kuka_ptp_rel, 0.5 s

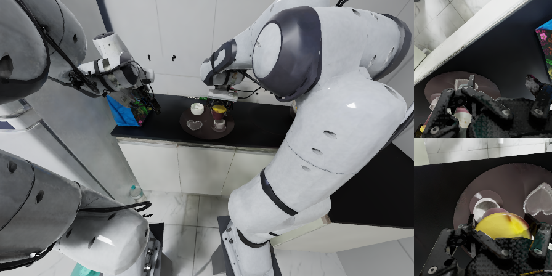R joints 4 5 0 -121 -1 127 16, 555 -179 126, 0 0 -100, 25 97 0, 86. L joints -27 -10 26 -136 -13 139 51, 532 171 171, 22 -22 -95, 71 71 0, 88. Camera -114 8 611, 69 -14 -71, -13 -99 7

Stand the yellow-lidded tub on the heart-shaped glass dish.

R: PTP_REL {A1 3.31, A2 2.36, A3 2.75, A4 2.42, A5 -0.43, A6 0.10, A7 4.70}
R: GRIP(45.9)
